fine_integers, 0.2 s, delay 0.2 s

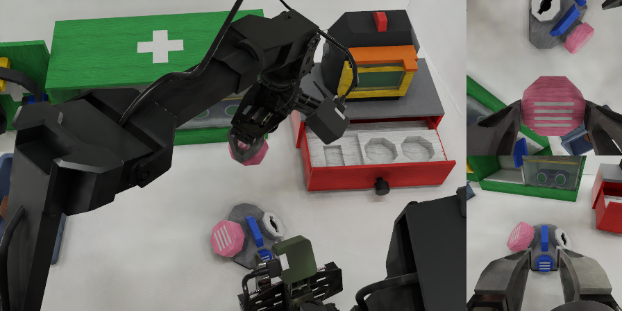R 203 -18 79, 85 25 -46, 28 -96 -1, 30. L 336 4 192, -10 26 -96, -81 53 23, 56. Camera -104 59 826, 55 -4 -83, -7 -100 0
20324,-1840,7922,-25354,-3477,-15420,3024,33567,364,19232,-14382,27214,4311,5557

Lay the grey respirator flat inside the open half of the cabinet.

20431,-1741,7648,-25420,-3395,-15373,3128,34017,271,20080,-14493,27060,3855,1468
